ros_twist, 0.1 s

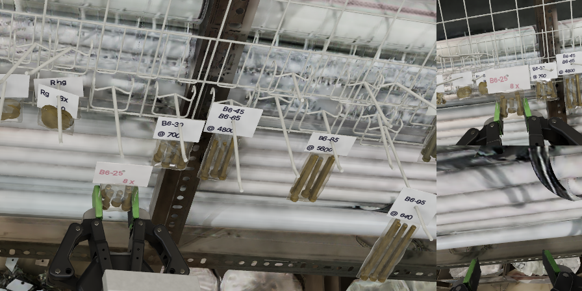R 352 -542 679, 82 2 -57, 1 -100 -2, 88. L 250 67 830, 97 5 22, 5 -100 0, 31. Camera -273 186 1454, 68 -26 -69, -12 -96 25

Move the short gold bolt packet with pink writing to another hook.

right_twist: {linear: {x: 0.000, y: 0.000, z: 0.000}, angular: {x: 0.00, y: 0.00, z: 0.00}}
right_gripper: {position: 0.088}
left_twist: {linear: {x: 0.067, y: 0.001, z: -0.001}, angular: {x: 0.00, y: 0.06, z: -0.09}}
left_gripper: {position: 0.000}
